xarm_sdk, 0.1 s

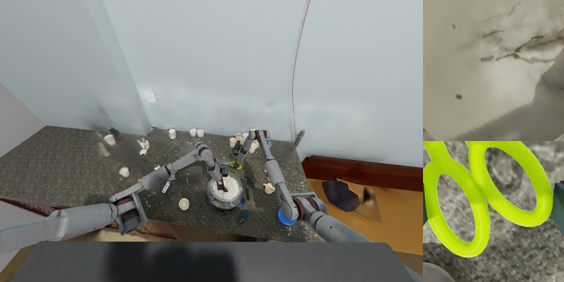R 671 -178 69, 14 7 -99, 82 -56 8, 66. L 495 -83 120, -11 -43 -89, -99 12 6, 70. Base. Camera 115 1 878, 69 0 -73, 0 -100 0
right.set_servo_cartesian([671.0, -177.9, 69.5, 175.5, -7.6, 56.3])
right.set_gripper_position(714)
left.set_servo_cartesian([494.6, -83.4, 119.8, 176.0, -26.4, -95.4])
left.set_gripper_position(756)
base.move(0.0, 0.0, 0.0)

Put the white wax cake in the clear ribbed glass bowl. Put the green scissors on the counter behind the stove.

right.set_servo_cartesian([670.3, -171.7, 41.7, 179.2, -7.2, 54.1])
right.set_gripper_position(271)
left.set_servo_cartesian([495.3, -83.8, 117.7, 176.1, -26.4, -95.5])
left.set_gripper_position(302)
